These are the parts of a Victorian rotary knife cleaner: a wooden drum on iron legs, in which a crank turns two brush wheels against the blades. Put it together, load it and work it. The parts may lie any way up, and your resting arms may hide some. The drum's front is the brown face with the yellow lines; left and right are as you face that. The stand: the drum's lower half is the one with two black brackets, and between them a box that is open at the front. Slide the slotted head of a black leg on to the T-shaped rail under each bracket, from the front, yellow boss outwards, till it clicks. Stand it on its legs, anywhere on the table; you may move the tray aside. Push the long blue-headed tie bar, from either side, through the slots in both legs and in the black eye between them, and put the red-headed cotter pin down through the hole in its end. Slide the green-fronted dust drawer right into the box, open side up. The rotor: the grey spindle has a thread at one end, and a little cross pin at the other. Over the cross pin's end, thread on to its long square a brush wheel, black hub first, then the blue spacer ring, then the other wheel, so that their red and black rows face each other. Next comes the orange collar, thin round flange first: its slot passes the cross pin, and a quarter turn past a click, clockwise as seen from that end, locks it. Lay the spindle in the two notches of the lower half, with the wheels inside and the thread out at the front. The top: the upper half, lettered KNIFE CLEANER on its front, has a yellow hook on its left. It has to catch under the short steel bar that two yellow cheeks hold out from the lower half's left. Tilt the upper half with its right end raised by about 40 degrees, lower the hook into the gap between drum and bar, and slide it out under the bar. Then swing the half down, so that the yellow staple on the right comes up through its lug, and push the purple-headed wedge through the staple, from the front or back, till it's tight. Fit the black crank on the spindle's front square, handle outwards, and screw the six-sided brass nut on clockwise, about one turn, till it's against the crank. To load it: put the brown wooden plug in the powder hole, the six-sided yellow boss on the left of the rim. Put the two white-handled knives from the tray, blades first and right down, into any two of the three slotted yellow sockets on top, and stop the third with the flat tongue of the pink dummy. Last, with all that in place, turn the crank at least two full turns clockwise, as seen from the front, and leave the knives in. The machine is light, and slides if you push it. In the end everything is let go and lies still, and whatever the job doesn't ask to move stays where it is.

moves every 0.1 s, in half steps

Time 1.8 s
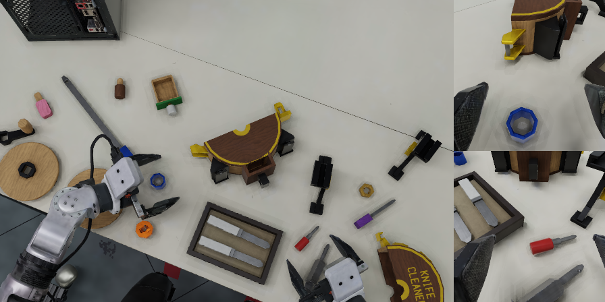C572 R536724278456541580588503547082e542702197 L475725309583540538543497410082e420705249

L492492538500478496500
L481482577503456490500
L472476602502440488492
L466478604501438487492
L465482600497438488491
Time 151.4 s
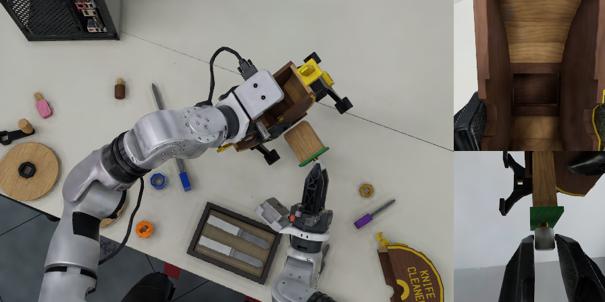C572 R538696308515457589456417467015e549693239 L522688328568558545551506414062e455674291

R492504512
R493504514
R494504513
R494506513
R491506515
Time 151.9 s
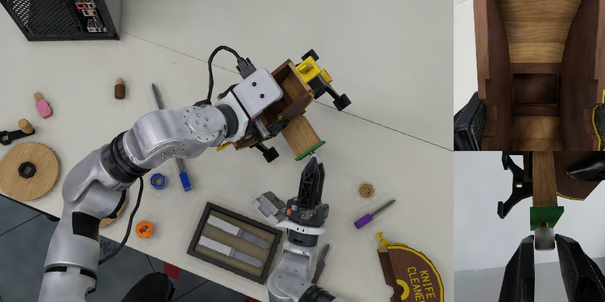C572 R536695310515456589455417467015e548693241 L521688329567558546552507415062e455674291

R493506514 L502500495
R491506515 L505500491
R491506515 L508502488496506500490
R491506515 L508502488496506500490
R487506516 L508502488495506498490
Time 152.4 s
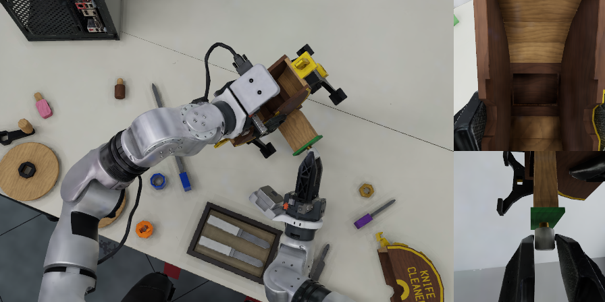C572 R535695312516456588454418467015e546693243 L520687331566558549555508417062e455673292

R486508519 L509502485497506499490
R488508518 L511502485497508497490
R488508518495498504490 L514502481495508498490
R487506520495498504490 L517504478495510498490
R486506519495498504490 L518504475493512499490
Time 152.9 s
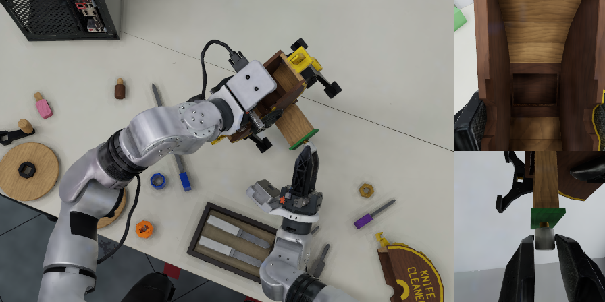C572 R534694315516455588453418467015e544693245 L518687333564557552557510419062e454673292

R484506519496498506490e486506508 L521504472492514497490
R500500500500500500490 L522506469492514497490
R500500500 L525504466492516497490
L525504466492514497490
R491502506 L520506470493512499490
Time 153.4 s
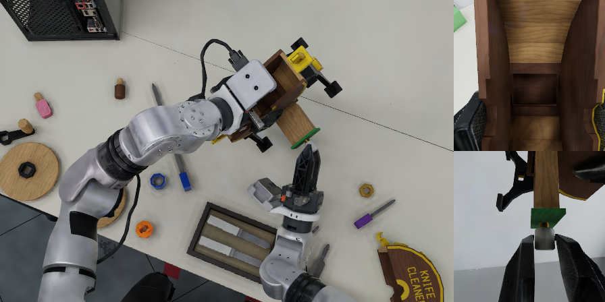C572 R535694315516454587451419467015e544694244 L519687333564557551557509418062e454673292

R491504506 L520506470493512499490
R501512480493494509490 L520506470493514499490
R513518456491492515490 L520506470493514499490
R505516464492492512490 L518504475495510498490
R494508485497494508490 L509498490
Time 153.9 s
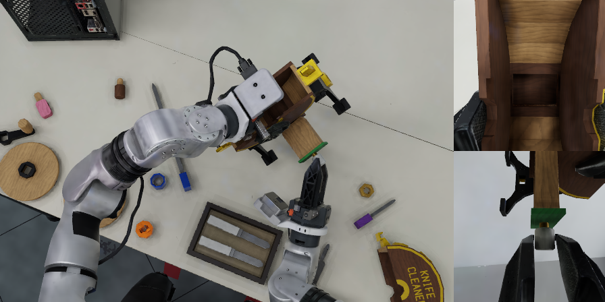C572 R537696310517458589456416469015e548694240 L522688328568559544551505414062e455673291

R487504499498494505490 L501496502
R491504499 L498498505
R493504499 L495498509
R493504499 L497498508
R493504499 L496498506
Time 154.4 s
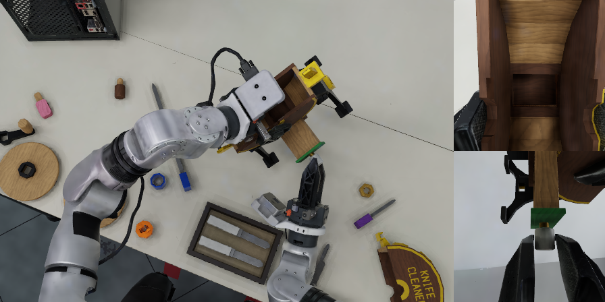C572 R537696310517459590457415469015e548694240 L522688327568559543550505414062e455673291

R493504499 L496500506
R496504500 L498500505
R496502500 L498498505
R496502500 L498498505
L500498504
L500498504
R492502501499504503490 L498498505
R488504503500508504490 L499498503
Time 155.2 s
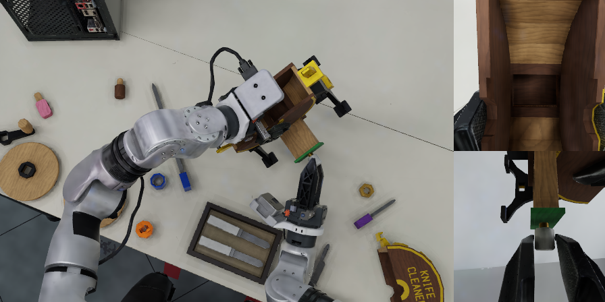C572 R536697310518460590457415470016e547694240 L522688328568559544551505414062e455673291

R487504505499512507490
R493502505499510507490 L503498497
R499498509500506504490 L505500491
R499498513 L507502491497506499490
R497498514 L505502491
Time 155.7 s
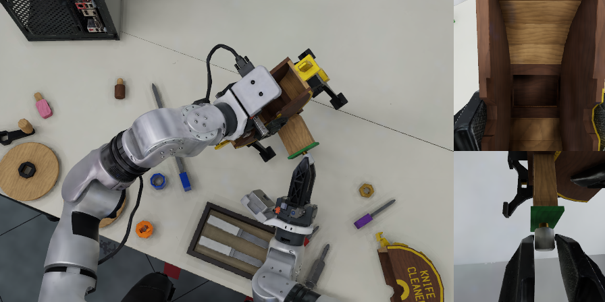C572 R534697311522460589458414472015e544696242 L521688330567558547553507416062e455673291

R496498517 L506502489
R495498519 L506502489
R496498517 L505502491
R494498517 L505502491
R493498520 L505502491
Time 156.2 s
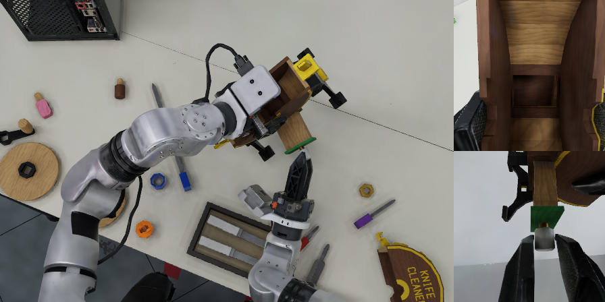C572 R532697313522460589458414471016e542696244 L521688330567558547554507416062e455673291

R495498519 L505502491
R495498519 L508502488
R494498522 L509504485496506500490
R500500500500500500490 L510504483496508500490
R500500500 L513504480495510498490
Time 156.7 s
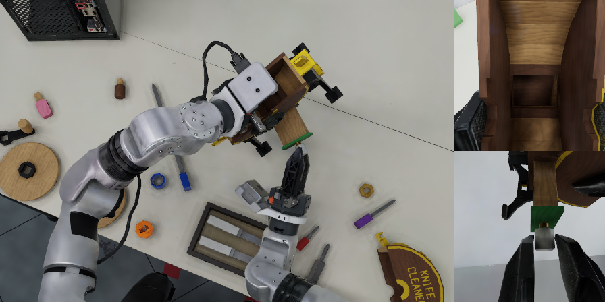C572 R531697314522459588457414471016e541696245 L519687331565558549555508417062e454673292

L515504479495510498490
R498498505 L512502482497508499490
R498498505 L512504482496508500490
R513496490 L512504482496508500490
R527494476498502501490 L512504482496508500490
R522494480 L509504485497506499490
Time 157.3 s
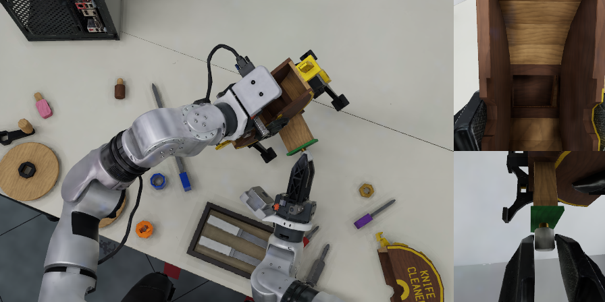C572 R534697311522459589457414471015e543696243 L522687329568558545552505415062e455673291

R512494493 L500502496
R507496501 L496502501
R505498502 L494504502
R505496502 L496504501
R505496502 L496504501
R505496502 L496504501
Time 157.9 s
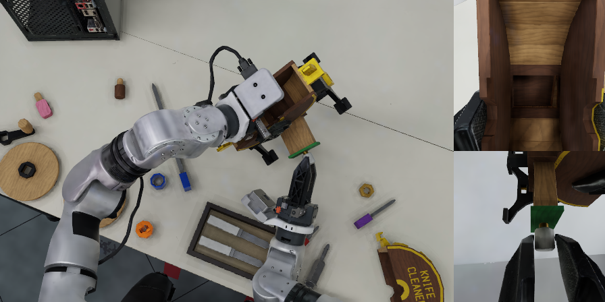C572 R534697311522460589458414472015e544696242 L522687328569557545551506414062e455673291

R507496501 L496504501
R507496501 L496504501
R505498502 L496504501
R505498502 L496502501
R505498502 L498502501
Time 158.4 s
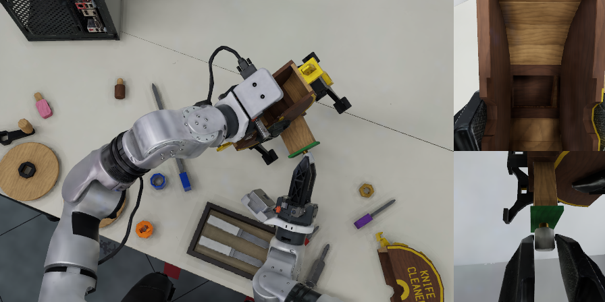C572 R534697311522460589458414471015e544695242 L522687328569557545551506414062e455674291

R504498500
R504498500
R502496506497496497490
R499494509494490496490
R499496509491484495490 L497506499
R499500507491484495490 L499510496
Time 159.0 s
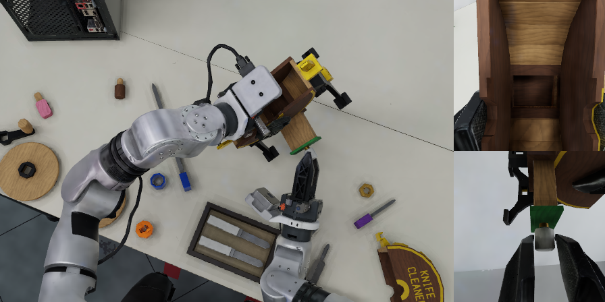C572 R534695312516462591458414471016e547693243 L522686329569556547553506415062e455674291

R496502510494490496490 L500510494
R492502512497494499490 L501510493
R491502510 L503508492
R490502513 L505508491
R488502513 L505508491
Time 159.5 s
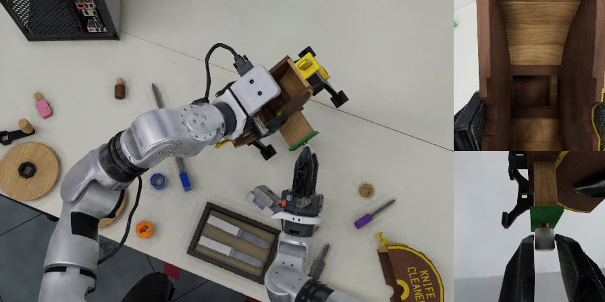C572 R534695315513463592457414471015e547691243 L521686330567556548554507416062e455673291

R488502513 L507508491496504501490
R488502513 L509508485494506502490
R489502515 L509508485496506501490
R488500513 L513506484496508501490
R489500515 L516504481496510500490
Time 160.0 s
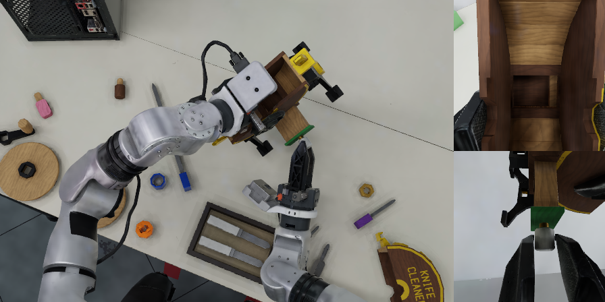C572 R532695317513463592457415471015e545691245 L519687332565557550556508418062e454673292

R487500516 L517506478494510500490
R487500516 L518506475494510500490
R487500516 L521506472494512500490
R483498517 L522506469494514500490
R485498517 L524506469494516500490
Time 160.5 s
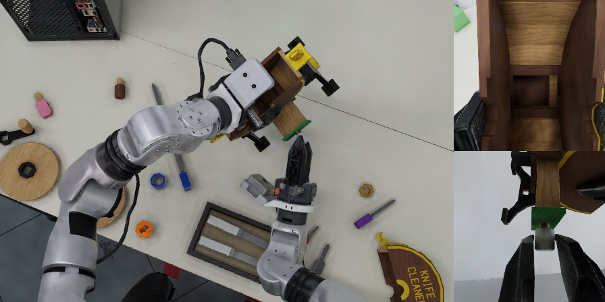C572 R531695319514462592456415471016e544691247 L518686334564556553559509419062e454673292

R483498517 L525508466493516499490
R500500500500500500490 L528508463493518499490
R500500500 L529508460491518499490
L531510459491518499490
R495500504 L530510462491516499490
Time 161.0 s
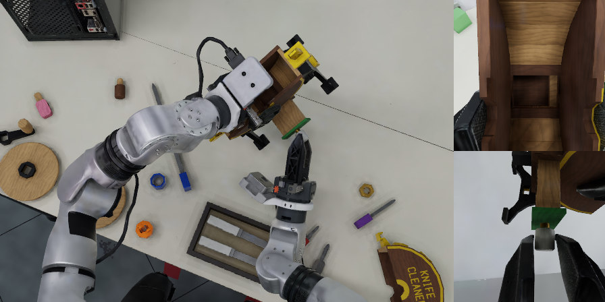C572 R531695320514462591456415471016e543691248 L518686334564556553559510420062e454673292

R494500502 L530510462491516499490
R497502497 L528510463491518499490
R499502492 L527510461491518499490
R497504493 L528510463491518499490
R500500500500500500490 L525508466492516501490
